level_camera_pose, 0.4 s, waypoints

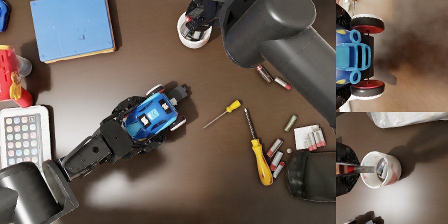R -2 738 219, -42 91 0, 0 0 -100, 14. L -96 790 4, 61 67 44, -58 -1 82, 76. Camera 857, -8 100 2, 100 8 0
R499684305458591500500500400014 L476698251561567544442499582076

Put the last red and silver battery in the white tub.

R499687305458591500500500400000 L476699251561566544443498582035
